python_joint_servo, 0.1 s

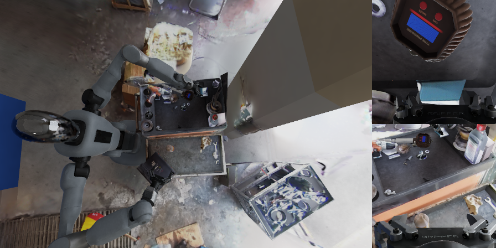R joints 71 34 -103 100 77 -26 -53, 474 -133 271, 16 67 -72, 97 -23 1, 97. L joints 129 34 -57 -79 46 -16 19, 661 495 36, 59 13 -80, -22 98 0, 69. Camera 602 -21 1305, -3 17 -98, 99 14 0
right.servo_j([1.232, 0.588, -1.800, 1.742, 1.337, -0.453, -0.918])
right.gripper.move(0.097)
left.servo_j([2.257, 0.594, -0.987, -1.385, 0.799, -0.284, 0.339])
left.gripper.move(0.069)

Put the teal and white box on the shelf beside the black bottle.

right.gripper.move(0.098)
left.servo_j([2.260, 0.598, -0.991, -1.379, 0.801, -0.287, 0.341])
left.gripper.move(0.029)
